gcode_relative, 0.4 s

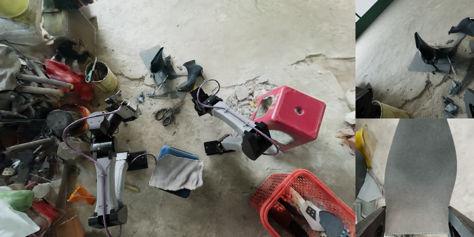R 258 -178 122, 28 -7 -96, -92 -30 -25, 57. L 272 194 329, 82 -51 -28, -57 -60 -56, 90. Camera 27 54 1000, 19 -10 -98, -15 -99 7

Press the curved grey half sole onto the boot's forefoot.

T1 G91 G1 X-2.2 Y26.7 Z31.3 A10.7 B-7.6 C8.1 S50.0
T2 G91 G1 X-0.1 Y-21.8 Z-3.0 A3.1 B-8.2 C-8.4 S89.6
